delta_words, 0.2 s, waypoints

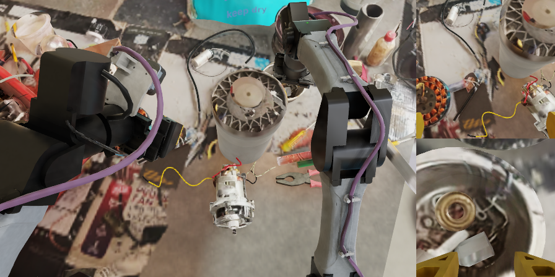R 208 724 526, 14 96 26, 96 -6 -28, 35. L -104 465 276, 36 70 61, 86 0 -51, 84. Camera 784, -1 90 44, 100 2 0

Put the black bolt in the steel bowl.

R right 31 up 31 near 26 tipnear 1 cw 7 tipleft 3 close 1 L right 0
